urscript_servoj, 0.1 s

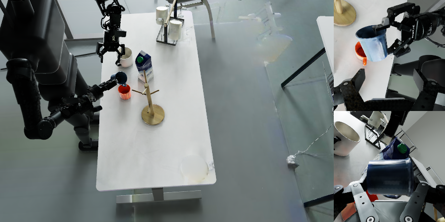R joints 9 -32 21 98 -13 1 30, 318 -66 165, 71 68 -18, 57 -41 71, 73. L joints -89 24 11 -88 80 -38 -26, 289 4 217, -16 -60 -78, -88 -26 39, 88. Camera 562 -919 1443, 1 46 -89, 100 -3 0
servoj([0.1623, -0.5589, 0.3741, 1.7182, -0.2235, 0.0152, 0.5215]) # right
rq_move(47) # right
servoj([-1.5591, 0.4145, 0.1975, -1.5295, 1.3953, -0.6687, -0.4589]) # left
rq_move(3) # left

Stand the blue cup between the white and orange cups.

servoj([0.2027, -0.6050, 0.2892, 1.8172, -0.4543, -0.1618, 0.4720]) # right
rq_move(162) # right
servoj([-1.5607, 0.4130, 0.1983, -1.5277, 1.3946, -0.6699, -0.4589]) # left
rq_move(1) # left
